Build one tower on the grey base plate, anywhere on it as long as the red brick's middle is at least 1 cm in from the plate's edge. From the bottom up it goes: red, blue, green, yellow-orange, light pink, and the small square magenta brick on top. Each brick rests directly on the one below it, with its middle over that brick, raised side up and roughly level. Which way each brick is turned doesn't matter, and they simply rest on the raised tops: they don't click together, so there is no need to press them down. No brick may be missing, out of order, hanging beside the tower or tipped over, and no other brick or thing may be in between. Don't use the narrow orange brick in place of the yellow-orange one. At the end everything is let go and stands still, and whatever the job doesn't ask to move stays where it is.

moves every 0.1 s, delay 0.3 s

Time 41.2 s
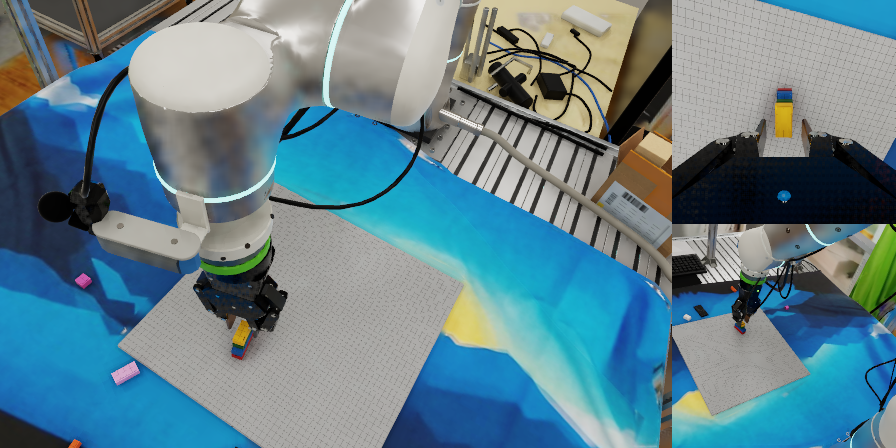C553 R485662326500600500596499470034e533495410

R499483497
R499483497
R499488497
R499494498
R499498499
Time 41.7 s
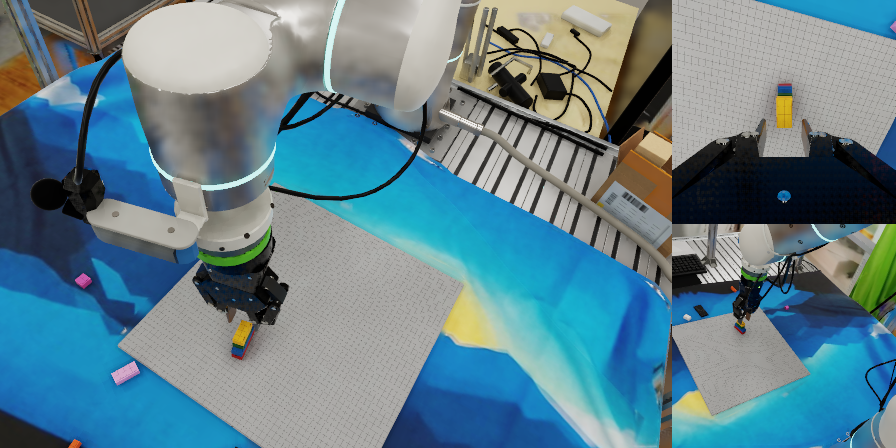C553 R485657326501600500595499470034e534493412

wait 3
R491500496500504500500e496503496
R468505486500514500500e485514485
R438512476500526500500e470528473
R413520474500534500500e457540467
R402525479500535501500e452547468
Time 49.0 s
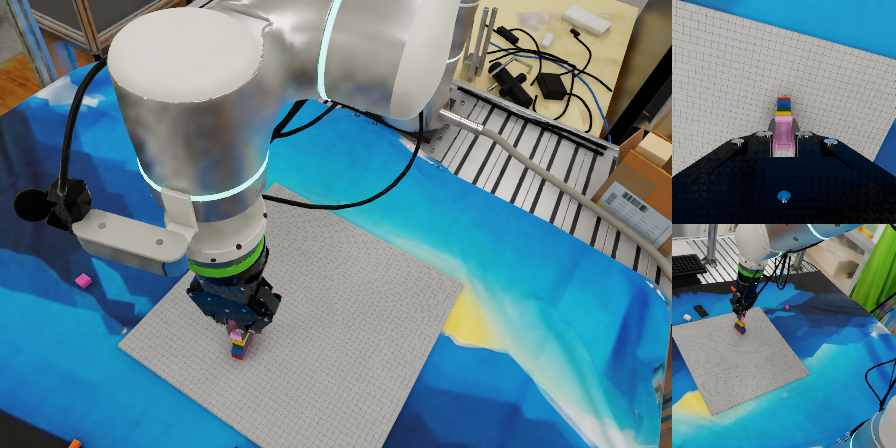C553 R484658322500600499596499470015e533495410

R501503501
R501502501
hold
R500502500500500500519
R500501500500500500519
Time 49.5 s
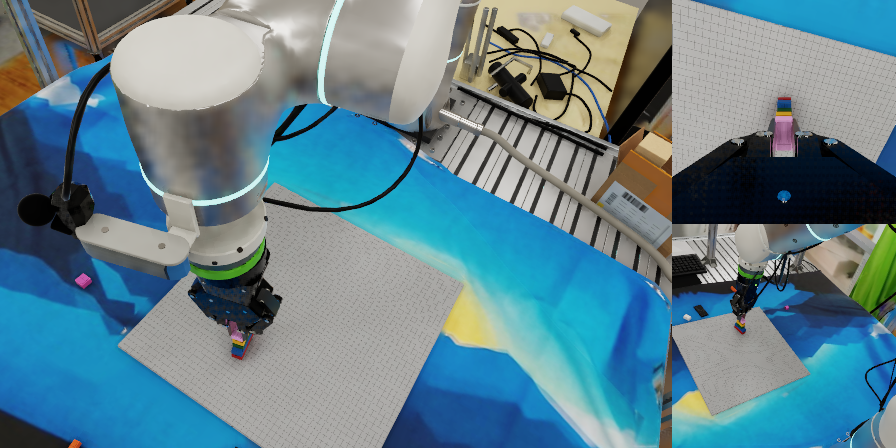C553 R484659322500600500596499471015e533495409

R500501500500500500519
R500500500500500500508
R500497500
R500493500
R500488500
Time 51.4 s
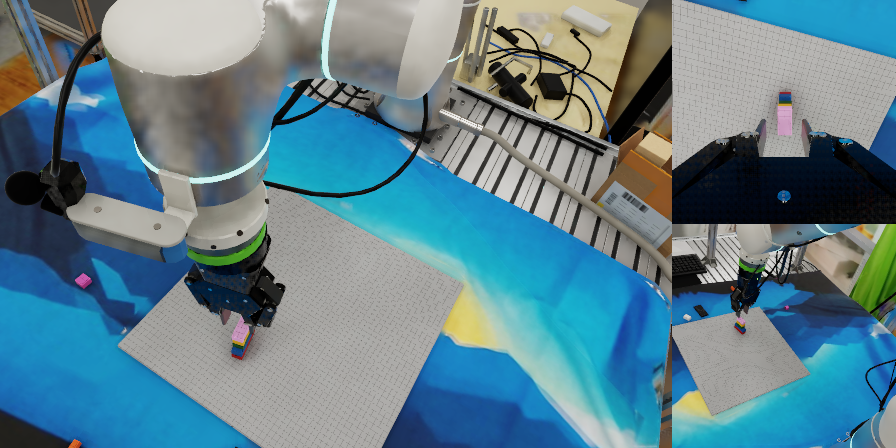C553 R484652322500600500596499471034e533493412

R486503502500502500500e495503499
R449509510500508500500e478511494
R402519525500516500500e457522492
R365528545500522500500e439531494
R404522538501516500500e456523497
R406524549501516500500e454525503
R413524550500514500500e454526507
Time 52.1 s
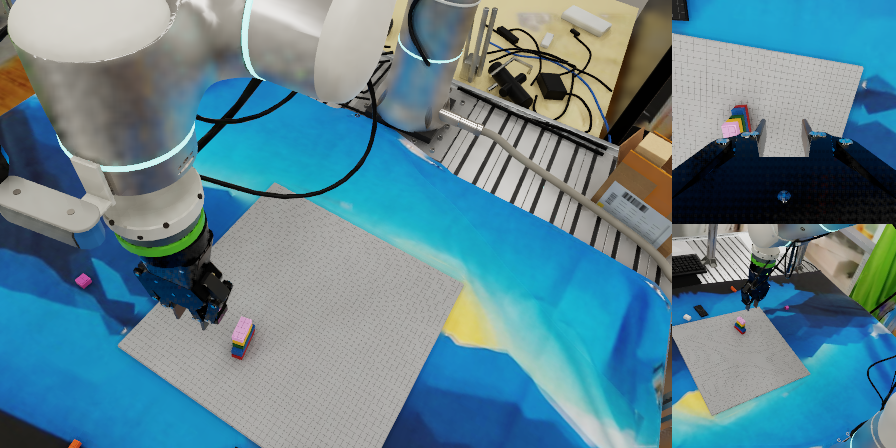C553 R456656328500600499590499457034e523498411

R421522550500513500500e459524509
R457514533501508500500e477514506
R488506509
R502502497
R503502497
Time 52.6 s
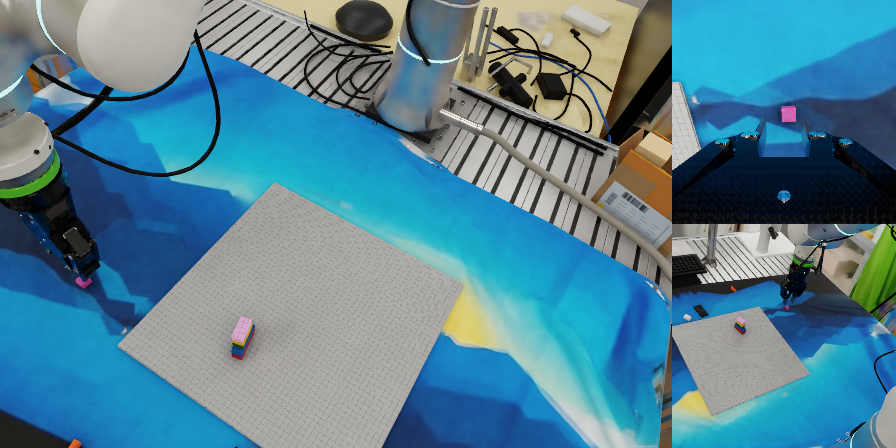C553 R420665349499600500579500439034e506507413

R502502500
R502502500
R501502500
R501502500
hold
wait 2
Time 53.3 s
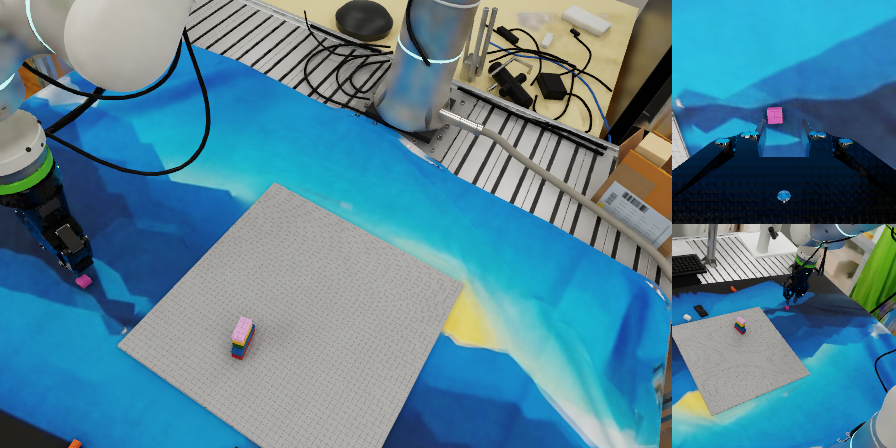C553 R420665348500600500579500439034e504509413

R502502497
R504505494
R504508494
R504510495
R502510498
R501510499
R501509500
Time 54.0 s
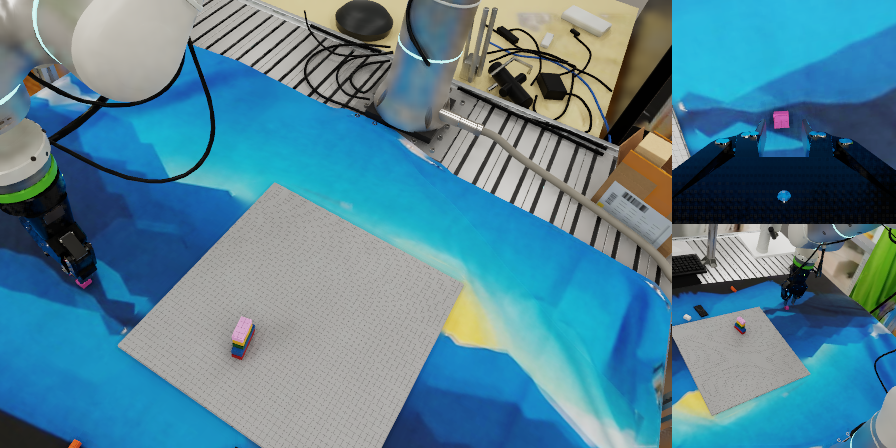C553 R422668346500600500579500439034e504510412

R501507501
R500506501
R500506500
R500504500
hold
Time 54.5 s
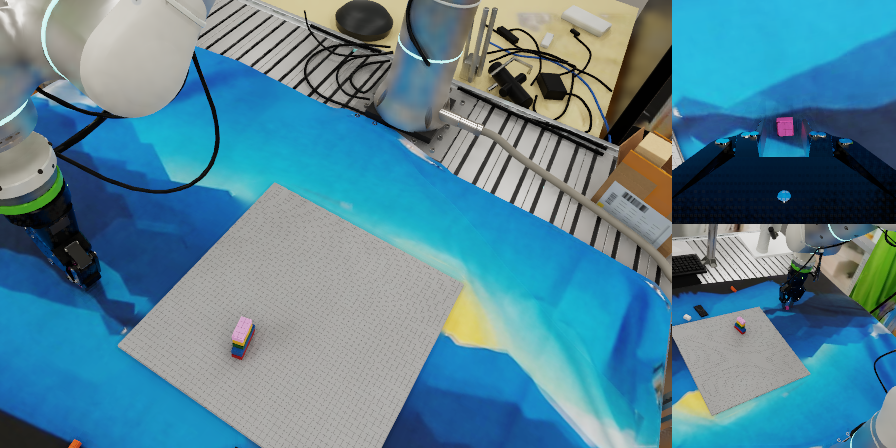C553 R422671346500600500579500439034e503511410

hold
hold
R499500500500500500470
R499500500500500500470
R499500500500500499472
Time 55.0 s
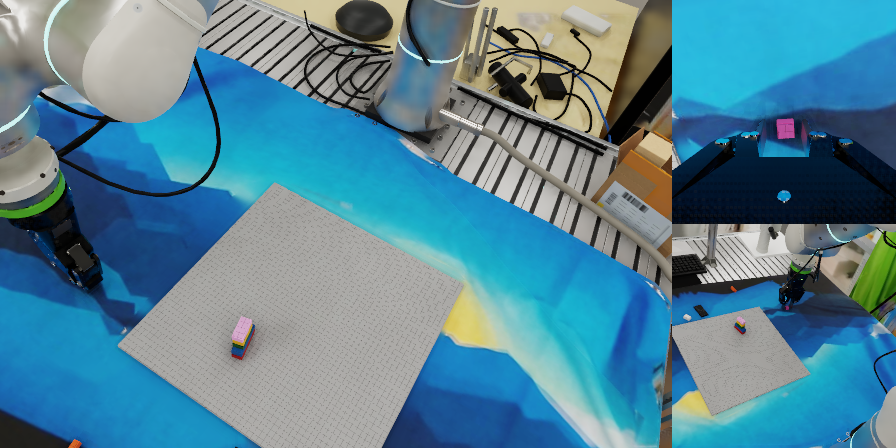C553 R422672346500600500579500439034e503512410

R500500501500500499489
R499497500499500500489
R500494501500500500489
R501490501
R500488500
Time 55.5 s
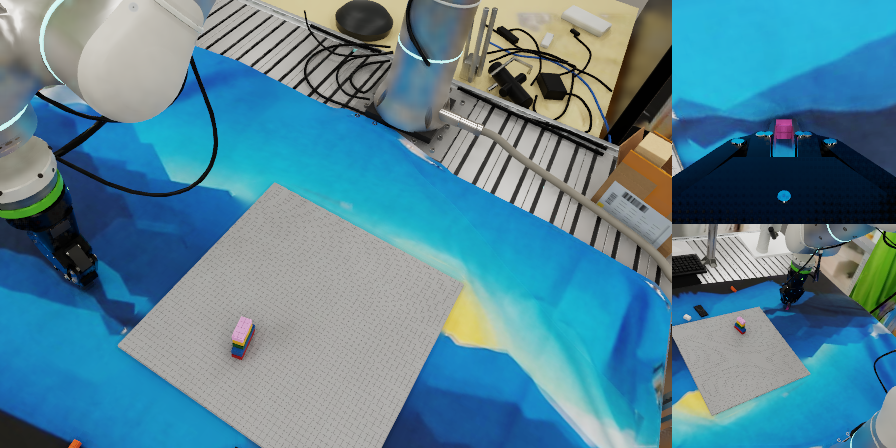C553 R422672346500600499579500439014e503512410

R498487498
R498487498
R499491499
R499494499
R500497500
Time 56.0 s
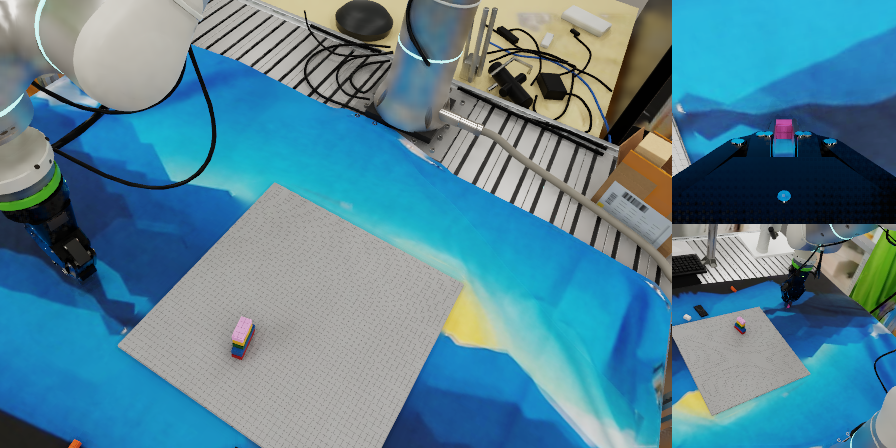C553 R422668346501600500579500439014e503510411

hold
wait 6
R513496491500498500490e507495499
R547486471500492500490e526484495
R593474449499484500490e549470494
R630465438499479500490e567461497
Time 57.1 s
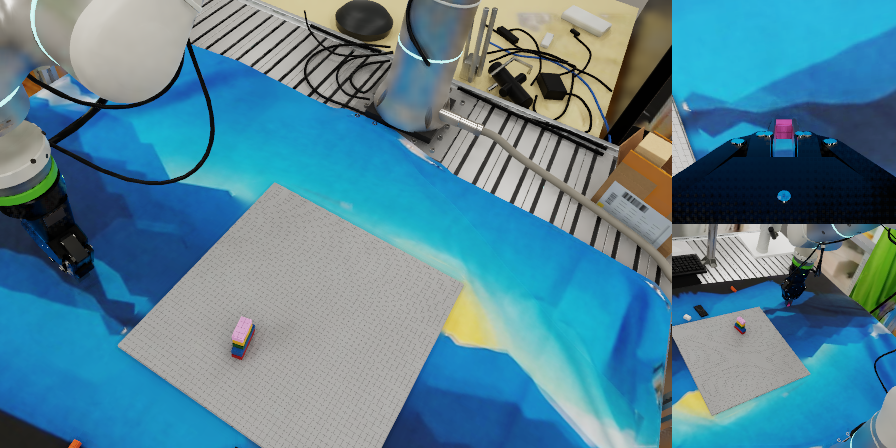C553 R423667346500600500579500439014e508507411

R594475460500485500490e547473501
R593477471500485500490e545475507
R589480484500486501490e544476511
R583483486500486500490e538479512
R547491492500492500490e520489507
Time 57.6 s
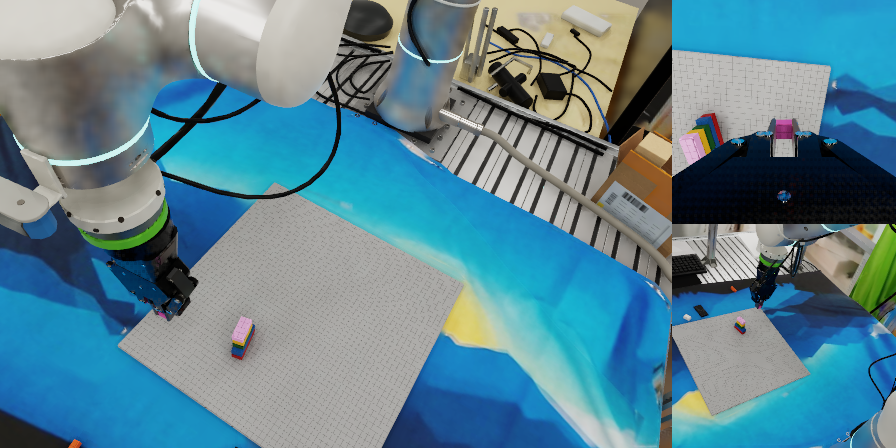C553 R463656327500600500591500459014e525497411

R513498500
R500501502
R498501502
R499500501
hold
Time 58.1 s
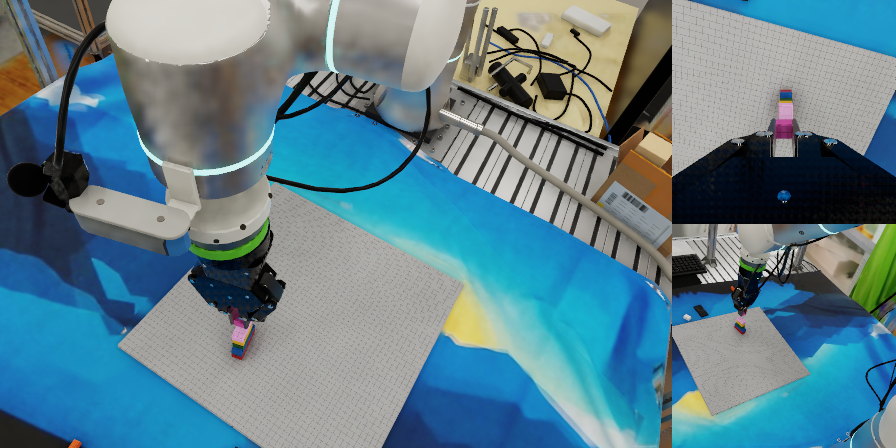C553 R485651323500600500596500470014e535492414

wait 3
R500506500
R500510499
R501510501
R502511503
R501510501
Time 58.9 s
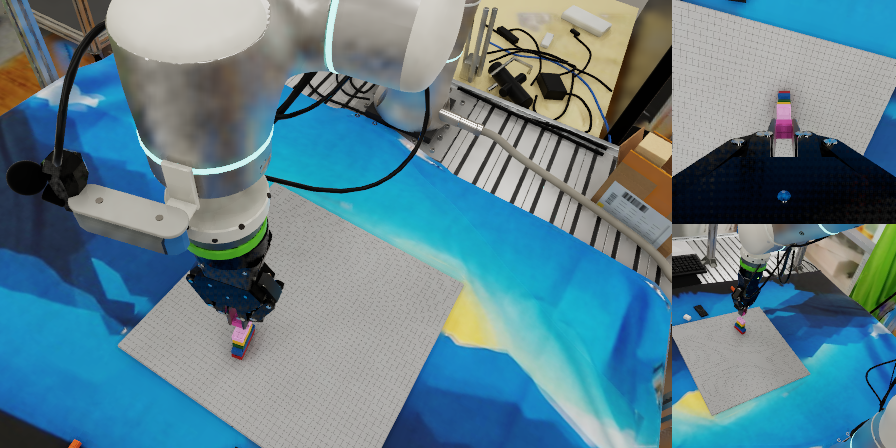C553 R484652322500600499595500470014e535492413

R501509502
R501507502
R501504501
R501502501
hold
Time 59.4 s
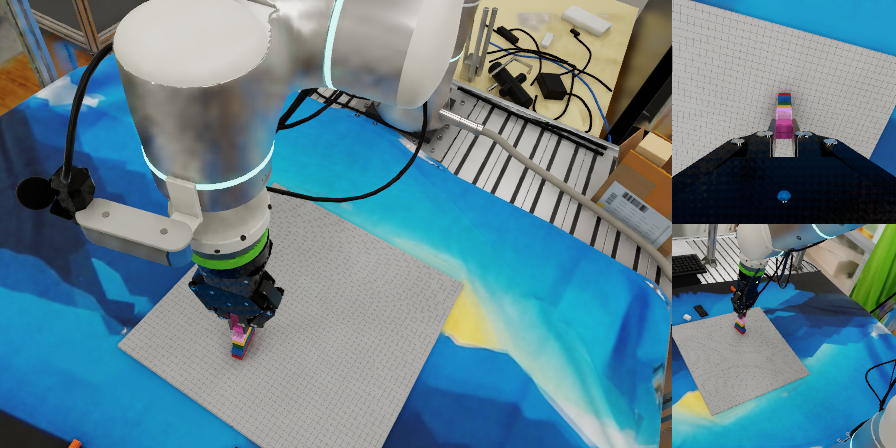C553 R484656323500600499595500470014e534493412

hold
R500502501500500499519
R500502501500500499519
R500501501500500500519
R501500499500500500508
R501496499
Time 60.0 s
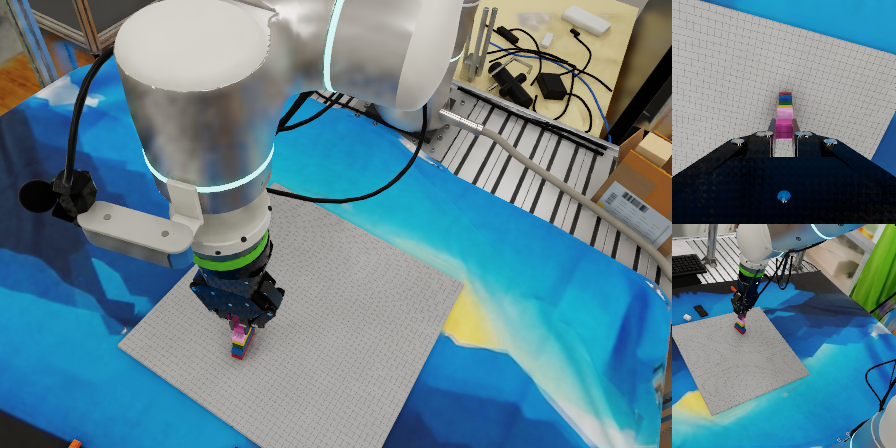C553 R484656323500600500595500470025e534493411

R501492499
R500488498
R500486497
R500486497
R499486498
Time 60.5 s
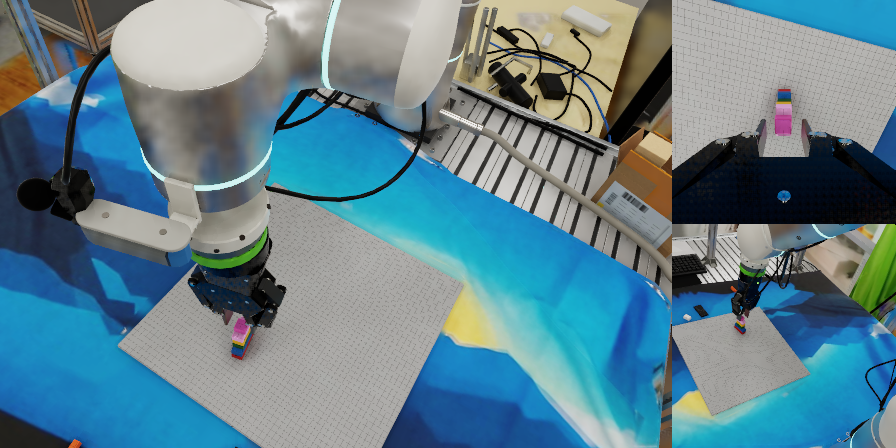C553 R485655324501600500595500470033e534493412

R499486498
R499485498
R499490497
R499494497
R499498499
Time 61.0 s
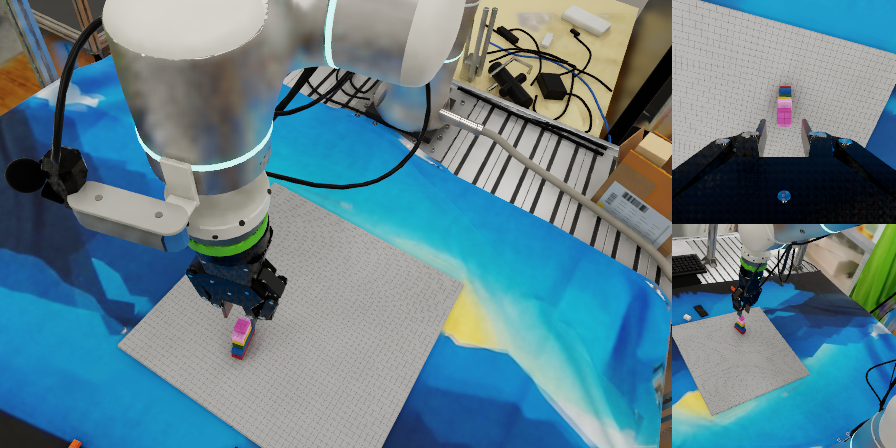C553 R485649324501600500595499470033e535491415

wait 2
R498480509e504491516
R495447528e512478543
R493434532e516474554
R491454516497501501500e511483537
R494482505
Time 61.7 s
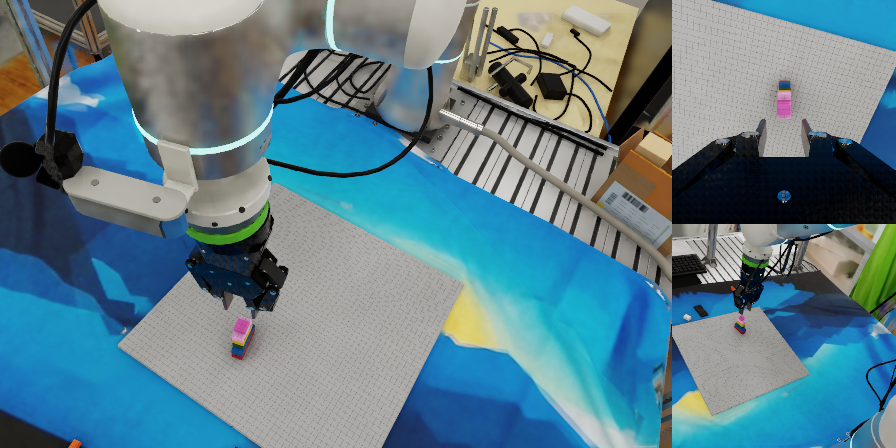C553 R485642329502600502596499471033e536489419

R499499504
R500502503
hold
hold
hold
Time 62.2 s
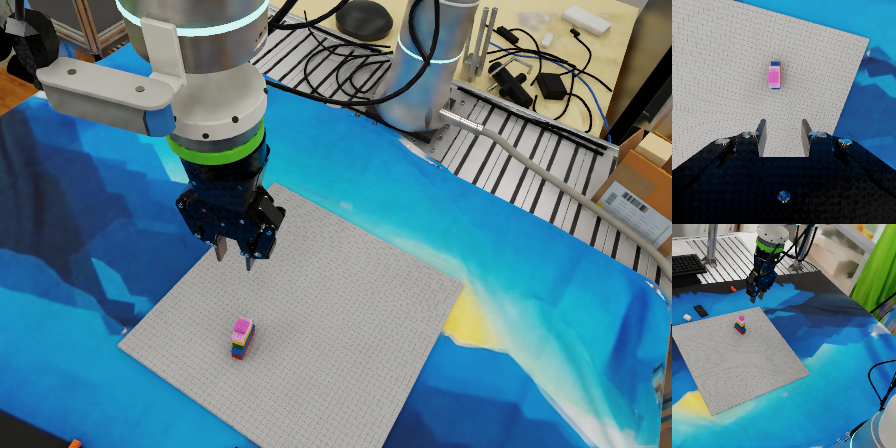C553 R483630333500600499596499471033e539484430

hold
hold
hold
hold
hold
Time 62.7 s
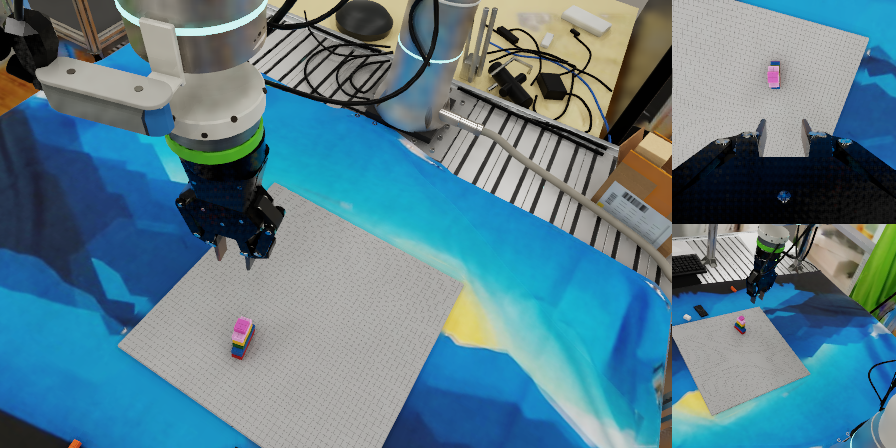C553 R483630333501600499595499470033e539484430

hold
hold
hold
hold
hold
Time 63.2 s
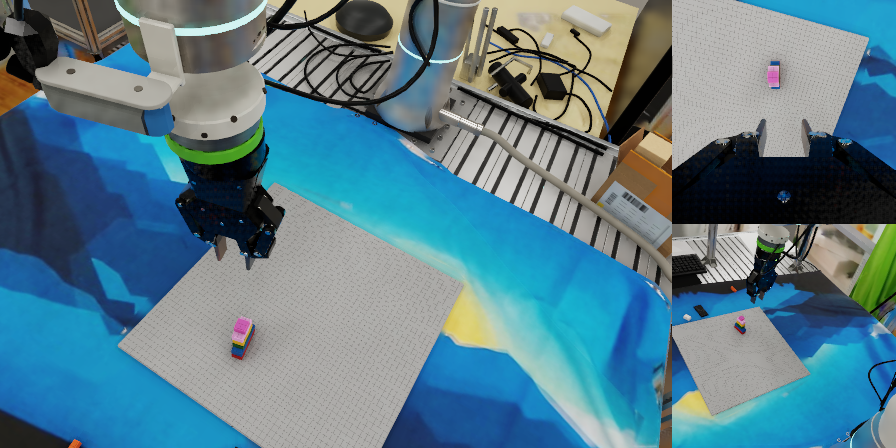C553 R483630333501600499595499470033e539484430

done
